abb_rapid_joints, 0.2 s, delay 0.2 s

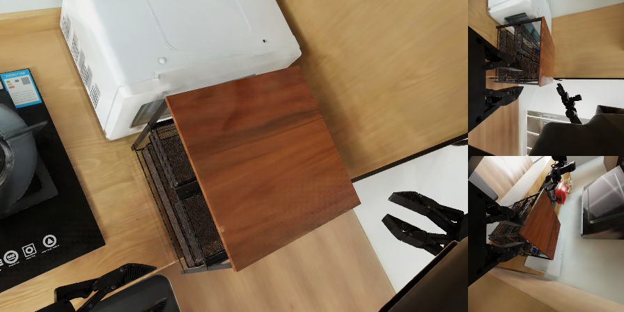R joints 82 -19 -54 -113 -46 -23 68, 115 -437 300, 73 54 -43, 59 -81 -1, 44. L joints 42 21 -1 -130 4 -6 -71, 156 9 237, 6 -98 -18, -100 -6 0, 41. Camera 197 153 817, 16 -51 -85, -36 -83 43
T_ROB_R: MoveAbsJ [81.7,-18.7,-54.2,-113.2,-46.5,-22.7,68.1], vmax, fine, tool0;
T_ROB_R: g_MoveTo 43.9;
T_ROB_L: MoveAbsJ [42.2,21.2,-1.3,-130.1,3.5,-6.2,-70.6], vmax, fine, tool0;
T_ROB_L: g_MoveTo 41.0;

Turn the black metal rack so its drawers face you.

T_ROB_R: MoveAbsJ [77.3,-19.6,-49.8,-105.7,-47.1,-28.3,71.5], vmax, fine, tool0;
T_ROB_R: g_MoveTo 43.0;
T_ROB_L: MoveAbsJ [40.5,20.9,-6.0,-129.3,1.1,-6.0,-69.8], vmax, fine, tool0;
T_ROB_L: g_MoveTo 41.2;
